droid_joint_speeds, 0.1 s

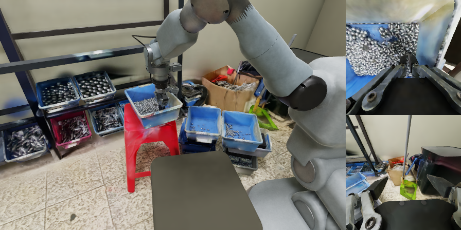R joints -100 61 70 135 41 -33 -24, 420 -320 523, 92 28 -28, 29 -96 0, 101. L joints 69 42 4 -95 -47 -1 55, 306 577 456, 1 0 -100, -94 -34 -1, 7. Camera -426 630 984, 80 -11 -59, -14 -99 0

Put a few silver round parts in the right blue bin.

[0.00, 0.00, 0.00, 0.00, 0.00, 0.00, 0.00, 0.00, -0.30, 0.39, -0.08, -0.01, -0.23, -0.07, 0.47, 1.00]
